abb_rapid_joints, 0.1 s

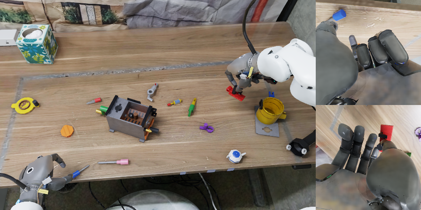R joints -23 -77 -40 -118 -27 -8 53, 539 -305 171, -12 25 -96, 99 6 -11, 12, tips -75 152 231, -75 175 228, -92 134 186, -105 129 162, -107 127 139. L joints 103 55 10 -145 22 53 17, 319 260 57, 16 -18 -97, 77 64 0, 30, tips -72 141 219, -71 183 220, -36 153 135, -15 153 131, 1 157 123. Camera 23 -17 876, 55 -3 -84, -5 -100 0
T_ROB_R: MoveAbsJ [-22.6,-77.0,-39.6,-118.1,-26.8,-7.5,52.8], vmax, fine, tool0;
T_ROB_R: g_MoveTo 12.3;
T_ROB_R: Set_thumb [-75.2,152.0,230.7];
T_ROB_R: Set_index [-75.1,174.5,228.2];
T_ROB_R: Set_middle [-91.8,133.9,185.8];
T_ROB_R: Set_ring [-105.1,129.3,162.5];
T_ROB_R: Set_little [-107.3,127.3,138.9];
T_ROB_L: MoveAbsJ [102.7,54.7,9.9,-144.9,22.0,53.0,17.0], vmax, fine, tool0;
T_ROB_L: g_MoveTo 30.2;
T_ROB_L: Set_thumb [-72.1,140.7,219.1];
T_ROB_L: Set_index [-70.9,183.2,219.8];
T_ROB_L: Set_middle [-35.6,153.0,135.0];
T_ROB_L: Set_ring [-15.1,153.5,130.7];
T_ROB_L: Set_little [1.2,157.3,123.1];

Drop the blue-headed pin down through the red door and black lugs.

T_ROB_R: MoveAbsJ [-26.6,-79.5,-33.6,-121.5,-28.1,-0.2,52.1], vmax, fine, tool0;
T_ROB_R: g_MoveTo 0.0;
T_ROB_R: Set_ring [-105.0,129.3,162.4];
T_ROB_L: MoveAbsJ [102.1,54.0,12.0,-144.5,22.6,53.9,17.8], vmax, fine, tool0;
T_ROB_L: g_MoveTo 29.0;
T_ROB_L: Set_index [-70.8,182.9,219.7];
T_ROB_L: Set_middle [-35.6,153.1,134.9];
T_ROB_L: Set_little [1.2,157.2,123.2];
